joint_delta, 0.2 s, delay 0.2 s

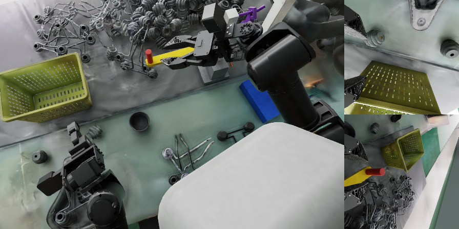R joints -24 -21 17 -120 -4 61 52, 517 -34 280, 43 75 -51, 87 -50 0, 40. L joints 22 3 -2 -130 89 -21 61, 399 299 125, 65 19 -74, 70 24 67, 70. Camera 152 58 894, 27 -9 -96, -30 -95 0

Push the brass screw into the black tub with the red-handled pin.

R499500500500500500500499 L393538511553586402665500
